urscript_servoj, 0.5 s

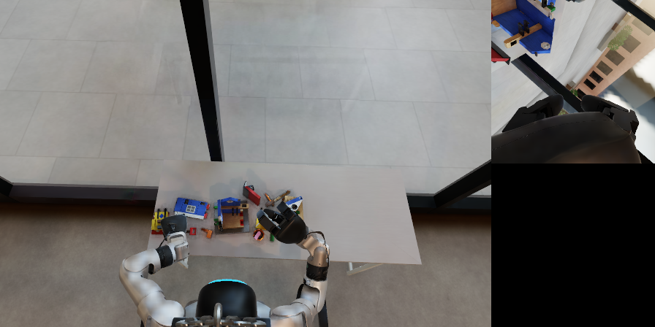R joints -21 -30 -15 -6 -66 -54 -37, 290 -92 293, 64 71 -30, -29 58 76, 23, tips -20 73 128, -20 101 123, -51 43 53. L joints -54 49 -85 -3 -30 66 41, 297 191 34, 1 0 -100, 100 3 1, 7, tips 19 75 122, 13 83 121, 47 33 51. Camera 31 -30 1110, 45 -1 -89, 0 -100 2
servoj([-0.3590, -0.5303, -0.2658, -0.1064, -1.1552, -0.9490, -0.6449]) # right
rq_move(197) # right
set_thumb([-0.020, 0.073, 0.128]) # right
set_index([-0.020, 0.101, 0.123]) # right
set_middle([-0.051, 0.043, 0.053]) # right
servoj([-0.9346, 0.8613, -1.4898, -0.0587, -0.5316, 1.1587, 0.7118]) # left
rq_move(237) # left
set_thumb([0.019, 0.075, 0.122]) # left
set_index([0.013, 0.083, 0.121]) # left
set_middle([0.047, 0.033, 0.051]) # left

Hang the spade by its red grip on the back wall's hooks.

servoj([-0.4315, -0.3619, -0.1075, -0.5649, -1.1363, -0.6209, -0.0583]) # right
rq_move(145) # right
set_thumb([-0.021, 0.065, 0.130]) # right
set_index([-0.022, 0.106, 0.124]) # right
servoj([-1.0046, 1.0286, -1.4924, -0.1780, -0.5317, 0.9360, 0.5412]) # left
rq_move(255) # left
